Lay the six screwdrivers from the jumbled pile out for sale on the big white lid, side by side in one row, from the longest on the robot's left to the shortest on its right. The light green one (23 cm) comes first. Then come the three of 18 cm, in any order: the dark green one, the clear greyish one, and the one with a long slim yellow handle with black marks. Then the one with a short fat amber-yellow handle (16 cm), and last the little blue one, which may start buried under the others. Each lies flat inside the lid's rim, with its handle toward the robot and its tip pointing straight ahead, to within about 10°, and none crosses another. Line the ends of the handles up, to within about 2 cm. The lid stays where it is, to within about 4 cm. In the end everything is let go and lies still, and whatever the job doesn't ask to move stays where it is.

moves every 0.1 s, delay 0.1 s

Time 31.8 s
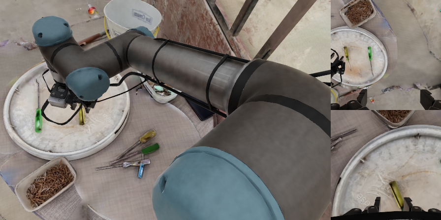C559 R461669344500600499403500526042 L395591301488588546403500474087

R613516488501537499500
R610519479500537499500
R610523471500538499500
R603524465500537500500
R587523465500532500500
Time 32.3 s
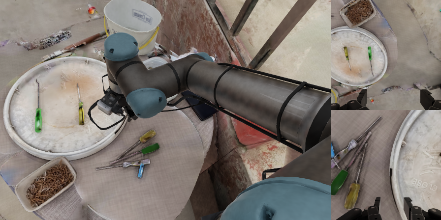C559 R495674340500600499421500561042 L395591301488588546403500474087

R565518470500524500500
R542513479500516500500
R524508487500509500500
R513505493500505500500
R506503496
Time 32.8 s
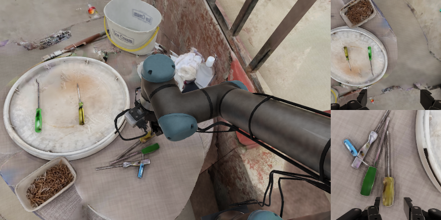C559 R510678333500600500435500576042 L395591301488588546403500474087

R503502498
R502502499
R501501499
hold
hold
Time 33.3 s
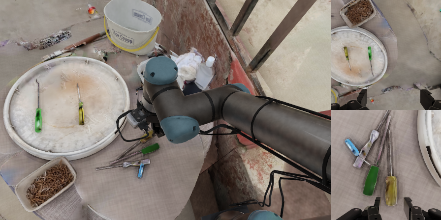C559 R511678332500600500436500577042 L395591301488588546403500474087

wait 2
R500506500500500499494
R500512500500500499494
R500513501500500499494
R500518500
R500520500
R500520500
